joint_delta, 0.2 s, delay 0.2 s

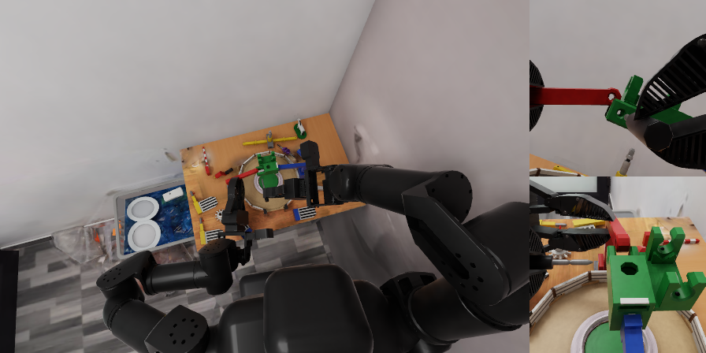R joints 15 -177 -17 -132 160 17 29, 352 23 157, 19 69 -70, 3 -72 -70, 12. L joints -45 56 -85 -153 17 73 66, 416 117 128, 98 -16 9, 2 -39 -92, 14. Camera 163 52 908, 31 -4 -95, -15 -99 -1

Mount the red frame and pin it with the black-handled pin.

R500500500500500500500488 L470486482495521540501486
